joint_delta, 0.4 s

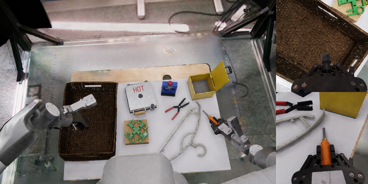R joints 44 69 -119 -69 84 -52 19, 369 -393 16, 78 49 -39, 53 -85 0, 18. L joints -112 77 122 -122 -63 50 -28, 353 212 216, 21 -37 -91, -87 -50 0, 0. Camera 14 -5 1238, 41 -1 -91, -7 -100 -2

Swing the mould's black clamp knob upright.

R488504518499494503500482
